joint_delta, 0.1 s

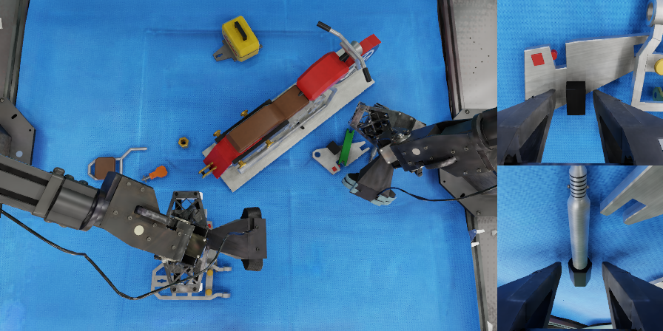R joints 5 5 57 -35 51 -33, 81 -286 12, 48 -23 -85, 41 91 -2, 30. L joints -21 23 13 -2 53 -22, -151 81 23, -2 1 -100, -100 -3 2, 27. Camera -141 5 675, 19 -3 -98, 1 -100 4

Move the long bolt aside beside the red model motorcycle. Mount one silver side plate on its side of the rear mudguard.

R500500500500500500496 L500500500500500499498
